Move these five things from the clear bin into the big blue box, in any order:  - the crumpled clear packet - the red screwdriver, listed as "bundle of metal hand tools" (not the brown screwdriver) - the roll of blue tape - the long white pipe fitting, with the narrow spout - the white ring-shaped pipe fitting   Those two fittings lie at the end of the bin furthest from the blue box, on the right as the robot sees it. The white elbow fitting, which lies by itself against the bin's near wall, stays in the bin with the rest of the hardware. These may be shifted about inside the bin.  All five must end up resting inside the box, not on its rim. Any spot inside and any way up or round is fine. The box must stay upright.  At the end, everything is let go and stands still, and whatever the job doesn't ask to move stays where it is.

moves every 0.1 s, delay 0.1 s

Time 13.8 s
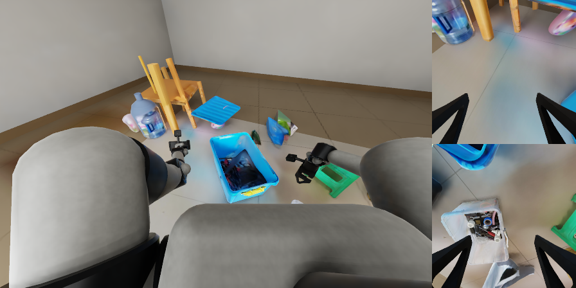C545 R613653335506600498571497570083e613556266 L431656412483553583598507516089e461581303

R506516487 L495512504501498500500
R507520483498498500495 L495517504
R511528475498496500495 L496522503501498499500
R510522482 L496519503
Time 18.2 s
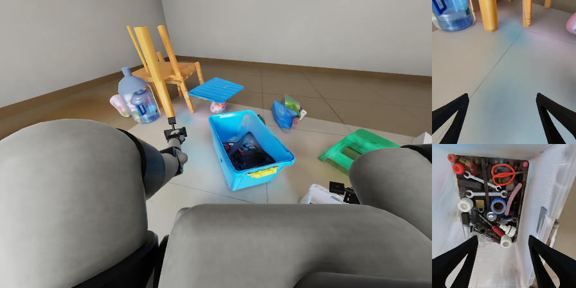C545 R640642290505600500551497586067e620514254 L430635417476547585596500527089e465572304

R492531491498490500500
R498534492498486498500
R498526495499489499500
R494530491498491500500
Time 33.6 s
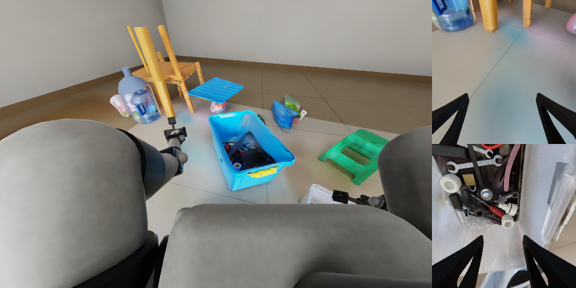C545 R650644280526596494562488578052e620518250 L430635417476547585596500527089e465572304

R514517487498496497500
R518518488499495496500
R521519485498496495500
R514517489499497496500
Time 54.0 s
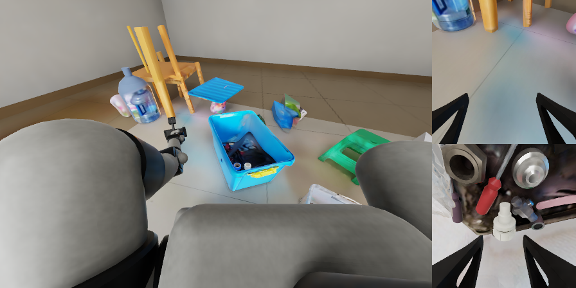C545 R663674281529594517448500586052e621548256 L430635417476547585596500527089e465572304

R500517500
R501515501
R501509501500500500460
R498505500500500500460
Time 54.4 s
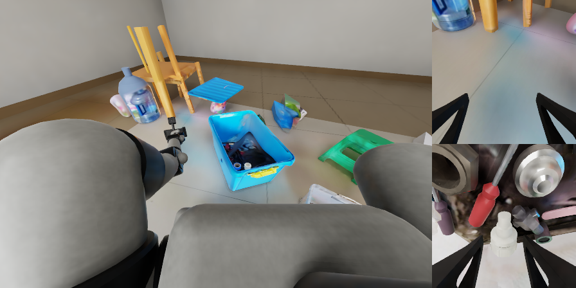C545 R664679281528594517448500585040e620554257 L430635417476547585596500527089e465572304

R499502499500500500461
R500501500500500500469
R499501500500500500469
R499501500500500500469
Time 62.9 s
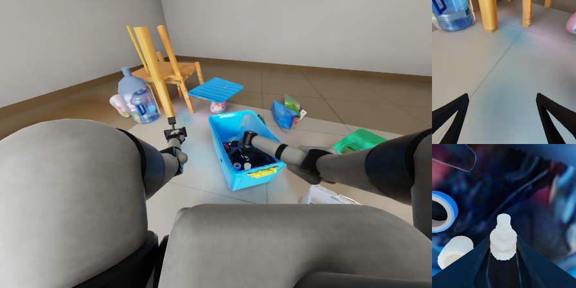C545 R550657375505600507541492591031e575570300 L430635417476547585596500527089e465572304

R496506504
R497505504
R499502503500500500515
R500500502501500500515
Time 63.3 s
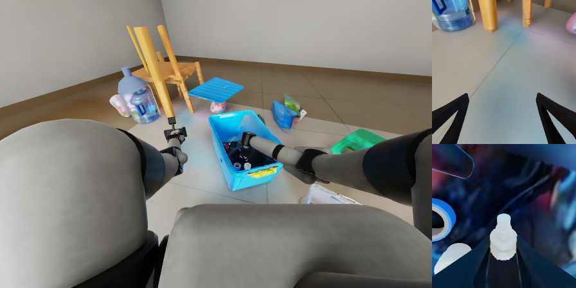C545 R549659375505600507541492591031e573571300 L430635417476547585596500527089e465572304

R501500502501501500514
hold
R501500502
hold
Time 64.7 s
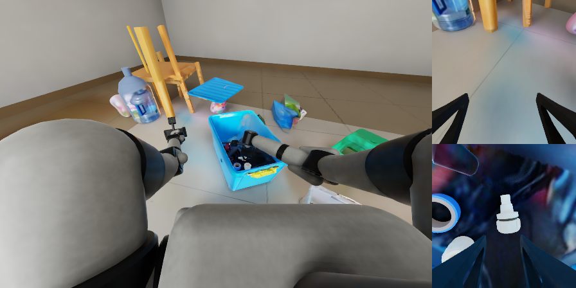C545 R552653373504600507541491591044e580568298 L430635417476547585596500527089e465572304

R531464485498498501500
R532461483497498502500
R536458481496498502500
R538456480496498502500
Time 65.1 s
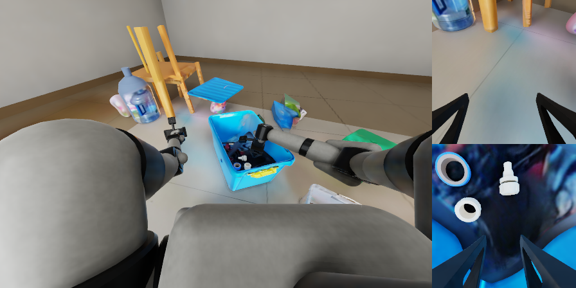C545 R562638367500600505539496592044e596559293 L430635417476547585596500527089e465572304

R537455479497497501500
R537456478497496501500
R536456477497495501500
R538458476497496500500
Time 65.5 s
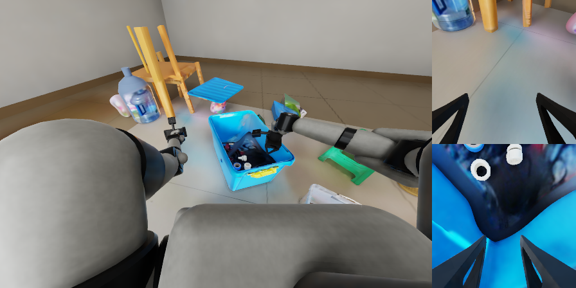C545 R576621359498600501534500594044e609544284 L430635417476547585596500527089e465572304

R538461473497494499494
R538463472498492498494
R535477471499493497493
R532490471499495498500
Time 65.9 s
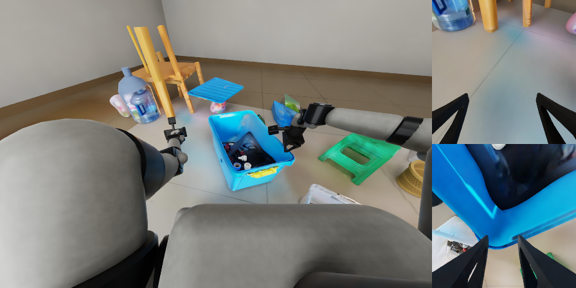C545 R590607349501600499525501597038e617530273 L430635417476547585596500527089e465572304

R523497475499496499500
R523504474499497500500
R522510471499496500500
R525513467498496500500
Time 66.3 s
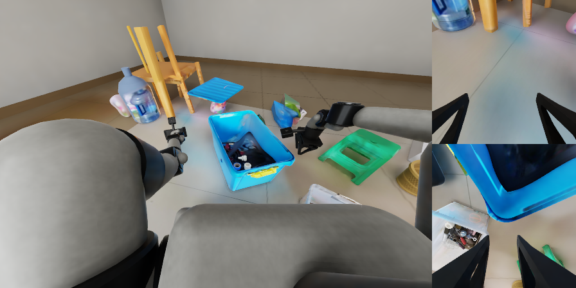C545 R599607341502600500519500598036e620521263 L430635417476547585596500527089e465572304

R524514468498497500500
R522514469499497501500
R521516469499497501500
R513511478
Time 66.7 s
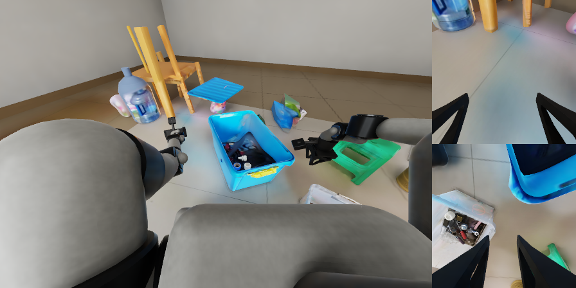C545 R608612330502600500514500599036e620516255 L430635417476547585596500527089e465572304

R514511479499499501500
R516515476500497501500
R522520468
R516513477498500500500
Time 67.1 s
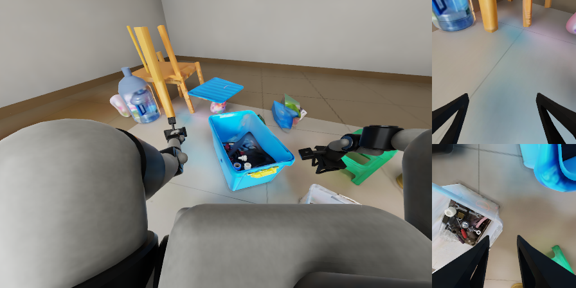C545 R613617323501600500511500599036e620513251 L430635417476547585596500527089e465572304

R516512481499498500500
R517516478500497501500
R524519471499498500500
R515514476
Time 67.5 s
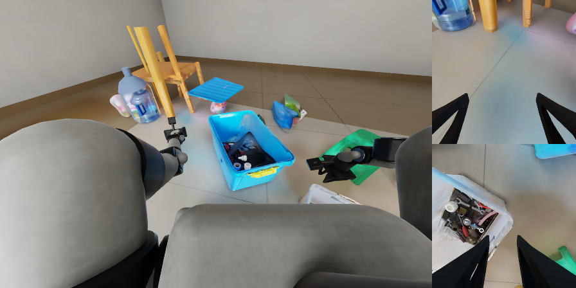C545 R619622316500600500508500600036e619512249 L430635417476547585596500527089e465572304

R514513480499499501500
R516516478500498501500
R524519471499498500500
R514514477
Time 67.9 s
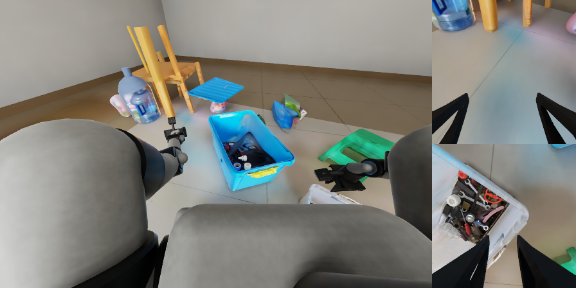C545 R626628308500600500505500600036e619512248 L430635417476547585596500527089e465572304

R513513480
R516516477500498501500
R522520470500498501500
R514514475
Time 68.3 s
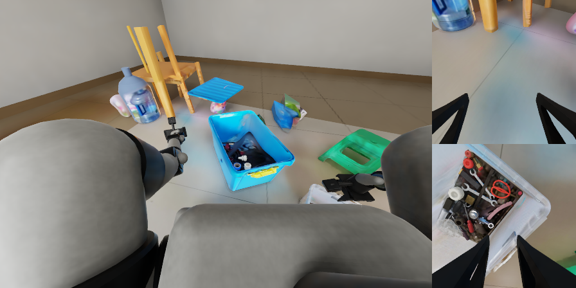C545 R632634301499600501503499600036e619513249 L430635417476547585596500527089e465572304

R512513479499499501500
R515515477499497501500
R522520472
R511515478
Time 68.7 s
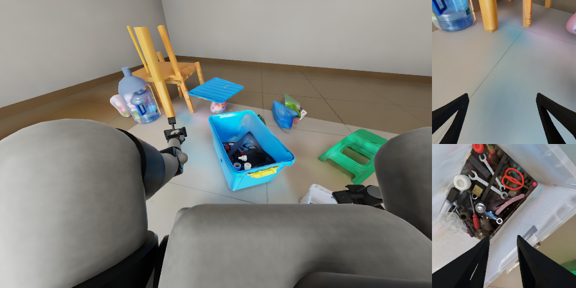C545 R641640291500600500501500600036e620516250 L430635417476547585596500527089e465572304

R508515480499498502500
R511517478500497502500
R520521471499498501500
R509515479
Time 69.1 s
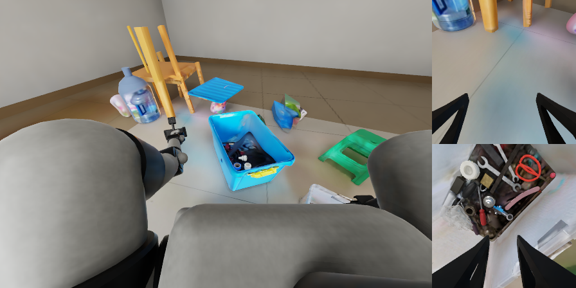C545 R647646283499600500498500600036e621520251 L430635417476547585596500527089e465572304

R508516481499498501500
R511518480500497501500
R515519476
R507514482
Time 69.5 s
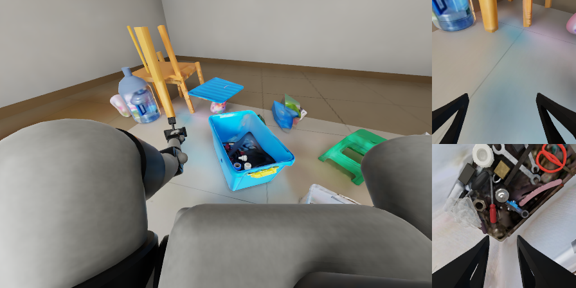C545 R653653274499600499496501600036e622526253 L430635417476547585596500527089e465572304

R503514491500499501500
R504514494
R504514492500499500500
R501512492
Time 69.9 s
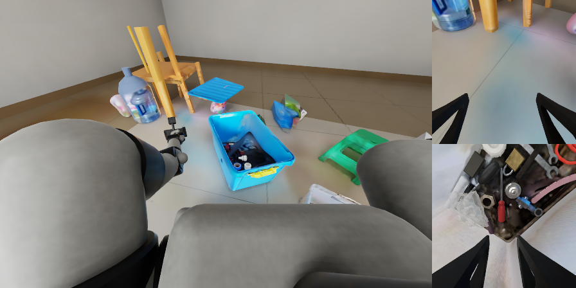C545 R655658271499600499494501600036e623531253 L430635417476547585596500527089e465572304

R501509495500499500500
R501508496
R502507497
R502507496500499500500
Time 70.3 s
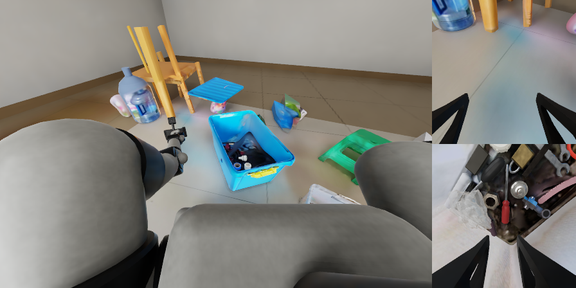C545 R657660269500600499494501600036e623534254 L430635417476547585596500527089e465572304

R501507496
R499506496
R499503498
hold
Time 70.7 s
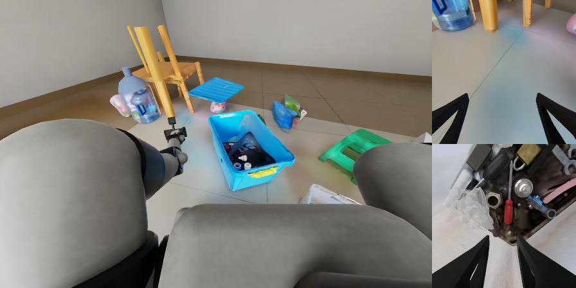C545 R657662268501600499493501600036e623536254 L430635417476547585596500527089e465572304

hold
hold
R498501500
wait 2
R500515504500501500500
R500530507
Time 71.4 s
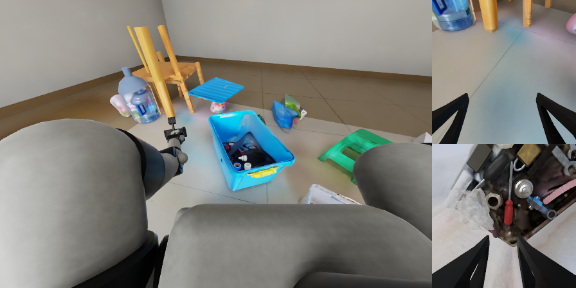C545 R658663269501600500493500600036e623539254 L430635417476547585596500527089e465572304

R495528505499501501500
R492526499498501502500
R498524500
R502522499
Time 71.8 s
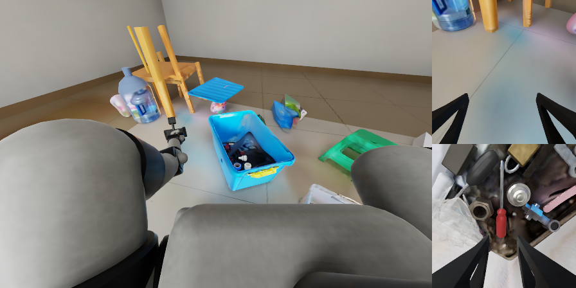C545 R659673272501600501494499600036e622548256 L430635417476547585596500527089e465572304

R495522498
R495519496
R498516497
R498510498499500501465
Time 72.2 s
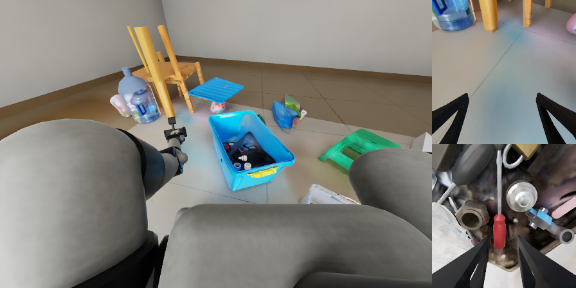C545 R658680272500600500494500600036e621555256 L430635417476547585596500527089e465572304

R499505498499500501464
R500501498499500500479
R500501499499500500488
R500501499499500500488
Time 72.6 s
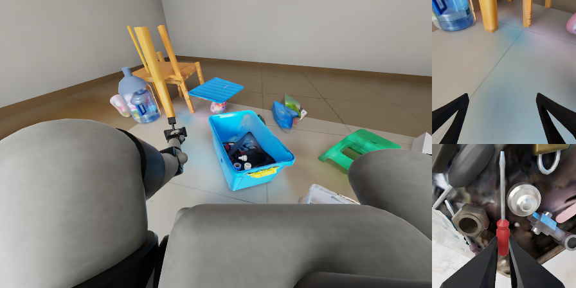C545 R657681272499600500494500600013e620557256 L430635417476547585596500527089e465572304

R499501499499500500488
R499489499
R500477500
R503463499
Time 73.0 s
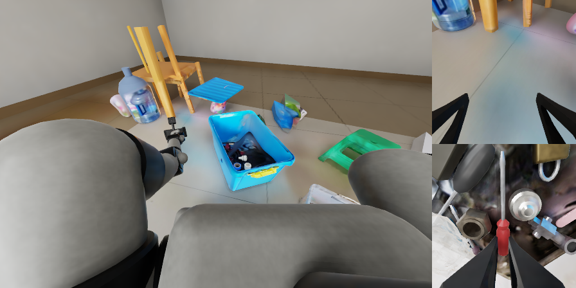C545 R655680270497600499493501600013e621554256 L430635417476547585596500527089e465572304

R510452503501501497490
R509445504502501497490
R506444501
R506443500
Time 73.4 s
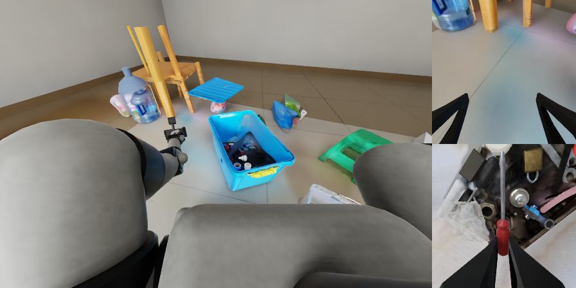C545 R654661270497600499493501600013e622535254 L430635417476547585596500527089e465572304

R506443500
R505464500
R504485501
hold
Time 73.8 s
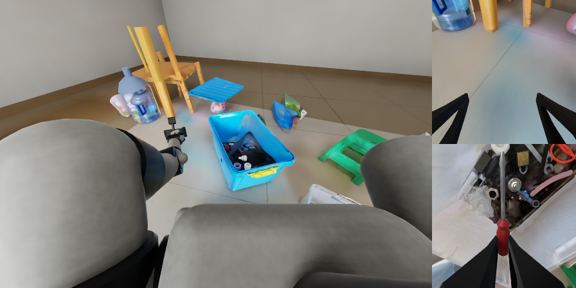C545 R657645270501600500494500600013e621521251 L430635417476547585596500527089e465572304

hold
hold
hold
hold
hold
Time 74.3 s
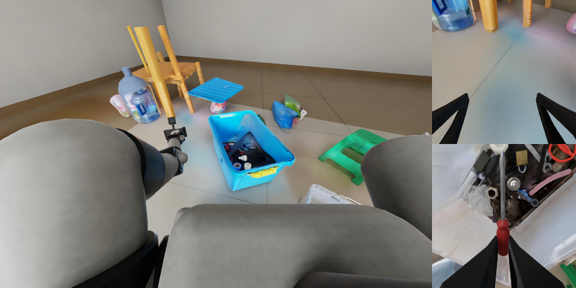C545 R656645270500600500494500600013e621519250 L430635417476547585596500527089e465572304

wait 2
R493482508498501501490
R485463516496502502490
R483463527496502502490
R487473530497502501490
R480484529496502502490
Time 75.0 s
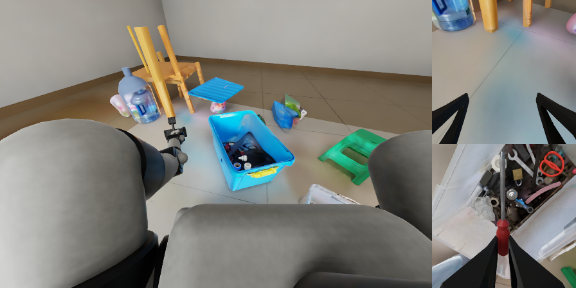C545 R648635276495600492497508600013e619512248 L430635417476547585596500527089e465572304

R486491519497501501490
R488490521498501501490
R484489524496502502490
R477487531496502503490
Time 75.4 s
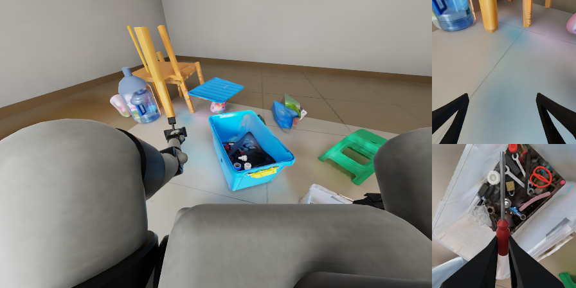C545 R641631282491598484499516599013e618510247 L430635417476547585596500527089e465572304

R485491523
R485492520498502501490
R482490523497503501490
R474488531497502503490
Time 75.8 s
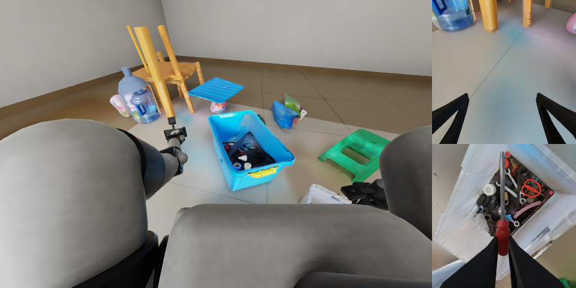C545 R633627290488597480502521598013e619510247 L430635417476547585596500527089e465572304

R483491523
R485492520499501502490
R481490522498502502490
R473488528497502503490
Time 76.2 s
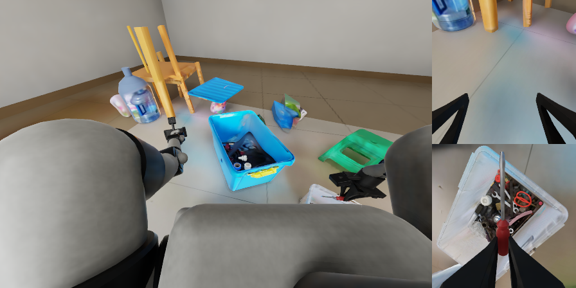C545 R626624298484596476504525597013e619511249 L430635417476547585596500527089e465572304

R482491523
R483492520500502502490
R479491522499503502490
R472489527499502503490
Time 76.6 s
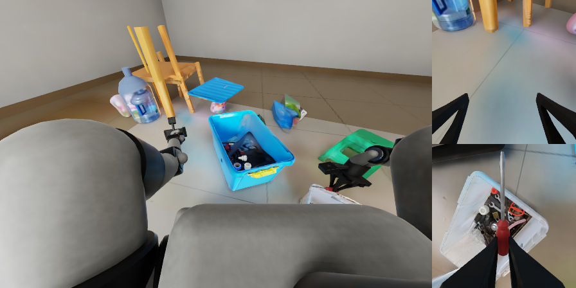C545 R618620306480594474506528596013e620513251 L430635417476547585596500527089e465572304

R481491522
R482492519500502502490
R478491521499503502490
R471488528501503503490
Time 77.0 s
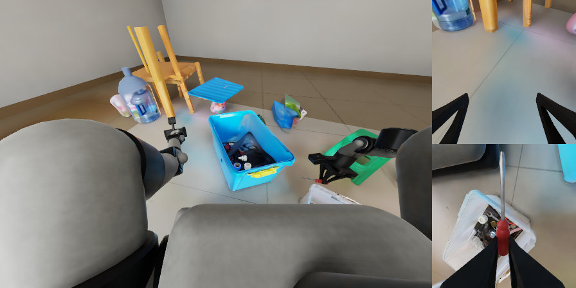C545 R609617313477593473508530595013e620516253 L430635417476547585596500527089e465572304

R479491521501501502490
R481492518501502502490
R478491520501503502490
R471488526502503503490
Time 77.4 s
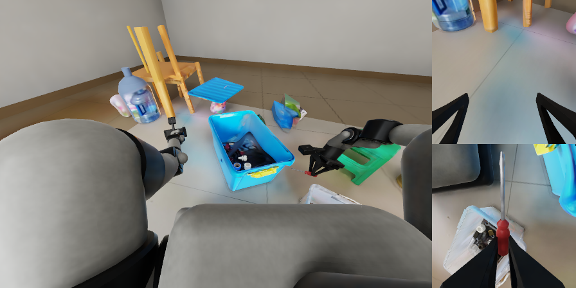C545 R602614320473593474510530595013e620518256 L430635417476547585596500527089e465572304

R479491519
R480492518501502502490
R477491521501503502490
R470488527502503503490
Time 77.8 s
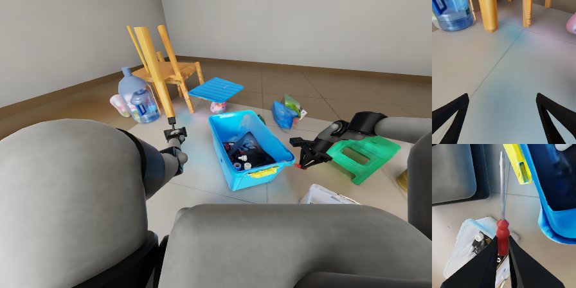C545 R591611328469592476513529595013e620521261 L430635417476547585596500527089e465572304

R480492518502502502490
R480494518502502502490e500514510
R476494522502504502490e499517514
R470494525502504503490
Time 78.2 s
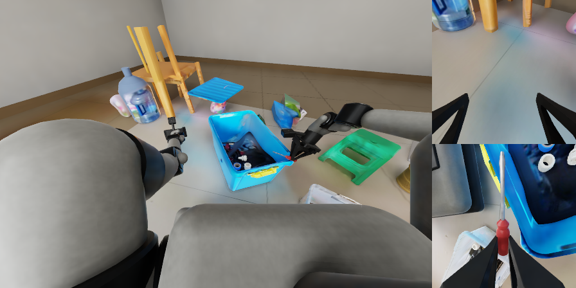C545 R583605338466592482516525595013e620525266 L430635417476547585596500527089e465572304

R478500513500502502490
R481505517501504501490
R481511522502507500490
R474513527502508501490
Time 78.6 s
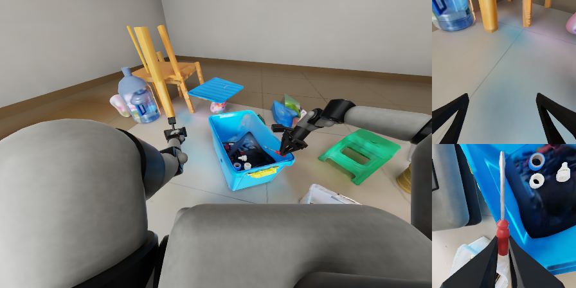C545 R573608342462591482520528594013e618531271 L430635417476547585596500527089e465572304

R482508519502505501490
R490515518503506499490
R493525519503508498490
R488532521502509498490
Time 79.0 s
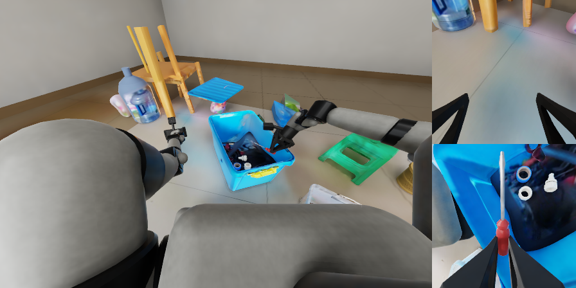C545 R567613350460591488528525593013e615538277 L430635417476547585596500527089e465572304

R490522513501506499490
R494522513502506499490
R497529515502508498490
R497535518502510497490
